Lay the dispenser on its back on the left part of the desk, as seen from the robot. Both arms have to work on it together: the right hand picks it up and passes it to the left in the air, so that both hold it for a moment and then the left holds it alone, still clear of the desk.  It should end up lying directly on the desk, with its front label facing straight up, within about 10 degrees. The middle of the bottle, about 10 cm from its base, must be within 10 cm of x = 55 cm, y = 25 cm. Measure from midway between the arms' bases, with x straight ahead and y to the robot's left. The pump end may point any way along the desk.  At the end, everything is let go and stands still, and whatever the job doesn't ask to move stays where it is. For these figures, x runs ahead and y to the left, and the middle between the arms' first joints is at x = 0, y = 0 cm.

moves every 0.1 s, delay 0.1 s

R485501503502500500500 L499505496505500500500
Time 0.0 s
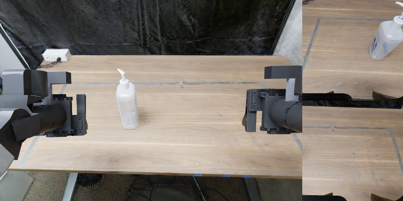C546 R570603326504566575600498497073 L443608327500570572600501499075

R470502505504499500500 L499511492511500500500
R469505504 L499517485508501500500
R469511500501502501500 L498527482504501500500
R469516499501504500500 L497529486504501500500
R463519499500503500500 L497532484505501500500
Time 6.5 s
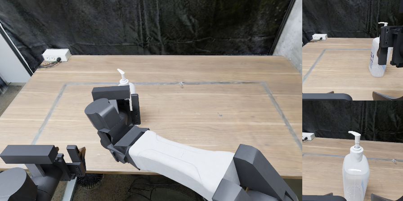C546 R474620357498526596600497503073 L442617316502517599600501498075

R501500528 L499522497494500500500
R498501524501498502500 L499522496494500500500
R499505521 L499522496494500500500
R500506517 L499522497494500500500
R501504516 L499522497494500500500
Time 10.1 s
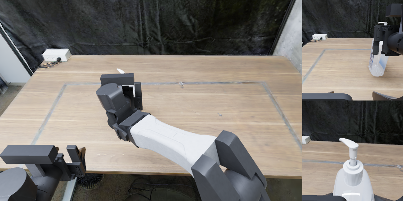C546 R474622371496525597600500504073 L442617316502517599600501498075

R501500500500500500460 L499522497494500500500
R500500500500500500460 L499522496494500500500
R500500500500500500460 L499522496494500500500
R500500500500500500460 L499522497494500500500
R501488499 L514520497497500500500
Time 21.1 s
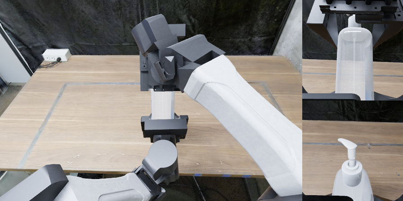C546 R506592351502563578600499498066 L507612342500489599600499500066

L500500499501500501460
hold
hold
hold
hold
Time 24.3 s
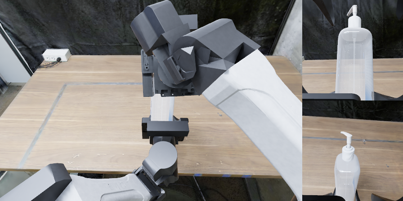C546 R512580333504565576600495499075 L505616343500491600600507501066

R520473475502501504500 L468491517501501497490
R526479478502501503500 L472485516502504499490
R531487480 L476480514502506500490
R536498487 L478477514503506503490
R539505494496499499500 L479477513502507506490
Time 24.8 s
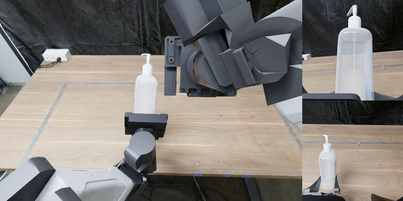C546 R524569323504560580600500496075 L490621350499498600599515502066

R537509498496498499500 L480479512502507509490
R535511501496496499500 L479480512502507510490
R534512502496495500500 L479480512502506510490
R534513503496495500500 L478480512501506511490
R532515503496494500500 L478480513502506511490
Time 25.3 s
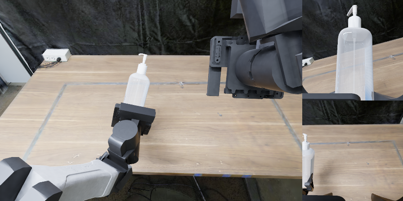C546 R542570323506561579600500492075 L481623355503505600595531495066

R532516503496493500500 L478477514503506511490
R531516503496493500500 L479476515504506511490
R516513502496493500500 L475477517503507514490
R501510502496493500500 L472476521503507516490
R493508503497493501500 L481473518505506511490
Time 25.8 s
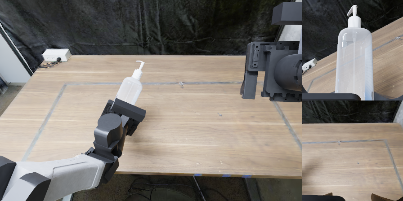C546 R557573324507561579600498493075 L467630358507518598584552484066

R493507503497495501500 L483470521506506512490
R494507503497496501500 L481473525505507515490
R494506503498497501500 L475480528503507519490
R495507503498498502500 L471487528502506521490
R495507503498498502500 L472494527500507522490
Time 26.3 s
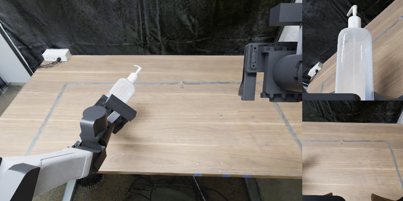C546 R557573324505562579600498496075 L457631363509523597571567478066

R495506502497498501500 L474496525500507523490
R495505503497498501500 L477495525501508523490
R496505503498498501500 L479494525501507523490
R496505503498498502500 L481495525501507524490
R495505503498498501500 L482497523501507524490
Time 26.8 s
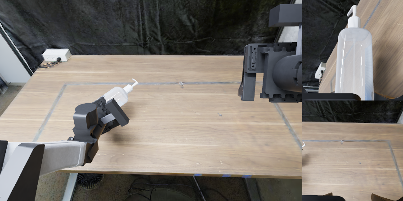C546 R557573324504562579600498496075 L446640368507535593546582466066

R496506503498498501500 L484500521501506522490
R496505503498498501500 L486502519502505518490
R496505503498498501500 L490497517503503513490
R496505503497498501500 L493493516505502507490
R496505503497499501500 L495489516507500503490
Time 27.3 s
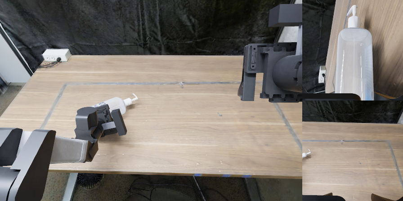C546 R556573324504562579600498496075 L441649371505543590520588457066

R496505503498499502500 L496494514506500501490
R496505503498499502500 L495497512505499500490
R495505503498498502500 L495497511503499499490
R496505503498498501500 L495499509
R496505503497499501500 L495502508
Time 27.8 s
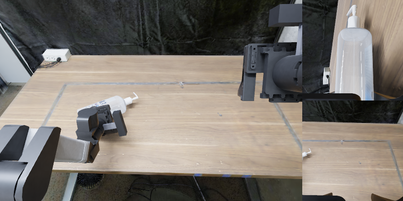C546 R556573324504562579600498496075 L441649373505539592518590461066

R496505503498499502500 L495505508
R496505503498499502500 L495507507
R495506503497498502500 L495506506
R496505503498499502500 L495505505
R496505503498499501500 L495505504
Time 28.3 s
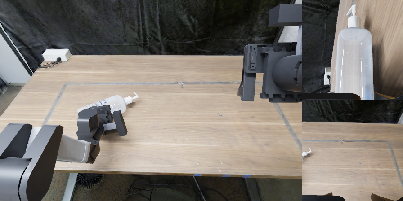C546 R556573324504562579600498496075 L441650373505537593519591463066

R496505503498499501500 L495505504
R496505503498499502500 L496504503
R496505503497499502500 L497504502
R495506503497498502500 L497504502
R495505503498498502500 L497504502
R496505503498499501500 L497504502
R496505503 L497504502
R496505503498499501500 L497504502
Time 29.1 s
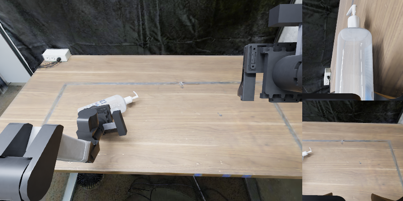C546 R556573324504562579600498496075 L440650374506537593519591463066

R496505503498499502500 L497504501
R496505503497499502500 L497504500
R496505503498499502500 L498503499
R496505503498499502500 L498503499
R496505503497498501500 L498502499
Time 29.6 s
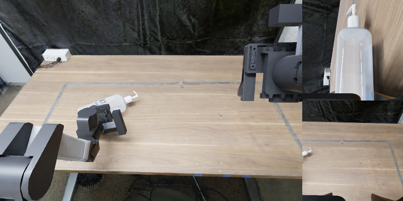C546 R556573324504562579600498496075 L440650375506537593519591463066

R496505503498498501500 L499502499
R496505503498499502500 L499502499
R496505503498499501500 L499502499
R496505503498499501500 L499502499
R496505503497499502500 L499502499
R496505503497499502500 L499502499
R495505503498498502500 L499502499
R496505503498499501500 L499502499
R496505503498499501500 L499502499
R496505503498499501500 L499501499500499500514
R496505503497499502500 L500500500500499500509
R496505503497499502500 L503499494500499500509
R495505503498498502500 L507497489
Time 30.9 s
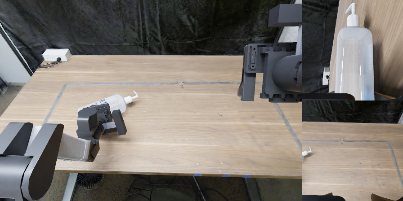C546 R556573324504562579600498496075 L440651375505538592520590461073

R496505503498498501500 L512490482
R496505503498499501500 L516489474
R496505503498499501500 L521483465
R496505503498499502500 L525477462
R496506503497499502500 L526470462503501498500
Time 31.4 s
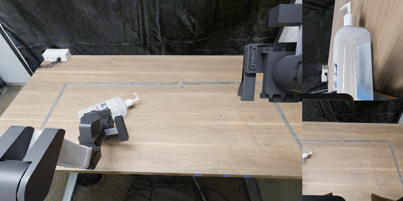C546 R556573324504562579600498496075 L443652365503541591518589459074

R495505503498499502500 L525462465504501498500
R496505503498499502500 L520464473505501497500
R496505503497498501500 L514470481506500497500
R495505503497498501500 L511480484504500497500
R496505503498499502500 L510486484503500498500
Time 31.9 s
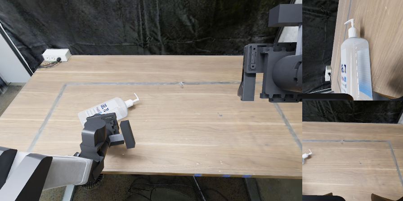C546 R556573324504562579600498496075 L449644357503540592518590460074

R496505503498499502500 L510485486503501497500
R496505503498499502500 L510483488504501497500
R496505503497499501500 L510483488504501497500
R496506503497499501500 L511484487504502497500
R496505503498498502500 L510486489503502497500
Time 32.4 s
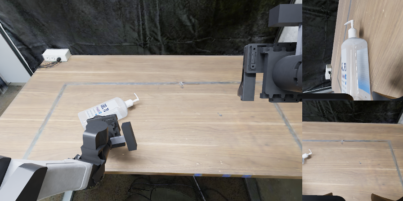C546 R556573324504562579600498496075 L450642353502540592518590460074

R496505503498499502500 L508488491503502497500
R495506503497499502500 L507488493503502498500
R496505503498499501500 L508489494503502498500
R496505503498499501500 L508489494504502497500
R496505503497498501500 L508488494504502497500
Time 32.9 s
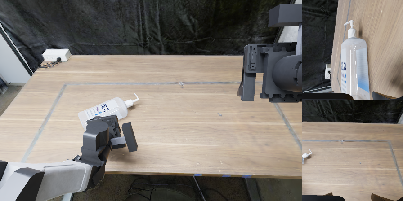C546 R556573324504562579600498496075 L450642352502541591518590460074

R496505503497499502500 L508488494504502497500
R495505503498499502500 L508488494504502497500
R496505503498499502500 L508488494504502497500
R496505503498499501500 L508488494504502497500
R495505503498498501500 L508489494504503497500
R496505503497498501500 L507490497503502498500
R496506503497499502500 L504494498
R495505503498499502500 L504497499
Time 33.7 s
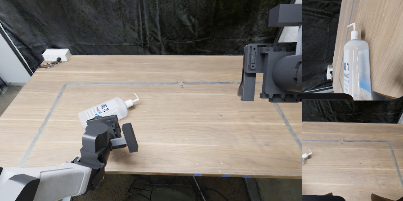C546 R556573324504562579600498496075 L451640351503538592519590462074

R496505503498499502500 L503497499
R496505503498499501500 L503497499
R495506503497498501500 L503497499
R496505503497498501500 L503497499
R496505503498499502500 L503497499
R495505503498499502500 L502499499
R496505503498499502500 L502500499
R496506503497499501500 L502502499
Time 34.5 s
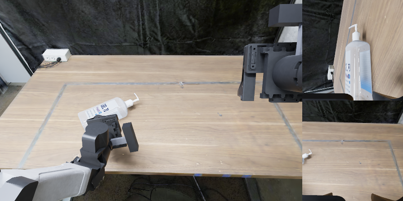C546 R556573324504562579600498496075 L452638351503537593519591463074

R496505503497498501500 L502501499
R495505503498498502500 L501501499
R495505503498499502500
R496505503498499501500
R496505503498499501500
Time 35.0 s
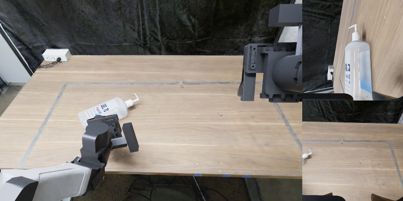C546 R556573324504562579600498496075 L452638351504538593519591463074

R496505503497499502500
R496505503497499502500
R495505503498499502500
R496505503498498501500
R496505503497498501500
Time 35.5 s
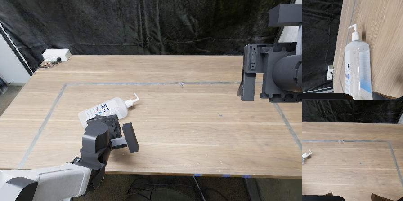C546 R556573324504562579600498496075 L452639351504538593519591462074

R496505503497498502500
R496505503498499502500
R496505503
R496505503
done
